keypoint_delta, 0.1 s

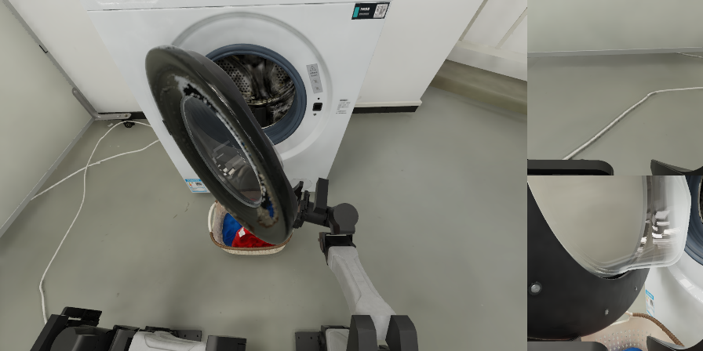R 11 563 289, -96 -9 25, 25 7 97, 73. L -569 727 -7, -96 24 10, 10 0 99, 73. Camera 844, -2 80 60, 100 3 0

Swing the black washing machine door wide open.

R463490470503489503500484495 L500500500
